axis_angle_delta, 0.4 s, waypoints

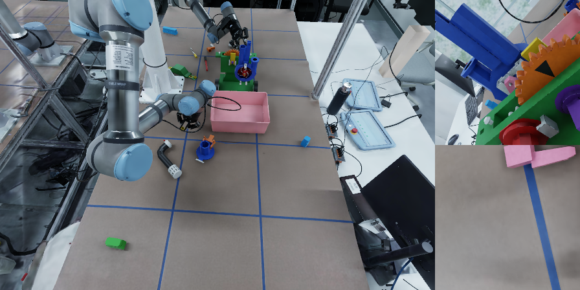R 192 -369 71, -47 -4 -88, 86 -25 -44, 20. L 505 146 234, 37 -86 -34, -65 1 -76, 45. Camera 420 -1132 1012, -3 57 -82, 100 5 0

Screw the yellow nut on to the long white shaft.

right position: 0.6 7.0 10.0; rotation: -0.16 0.59 -0.79 42.4; gripper: 0.0
left position: 0.1 0.0 -0.1; rotation: -0.06 -0.94 -0.34 0.4; gripper: 4.5
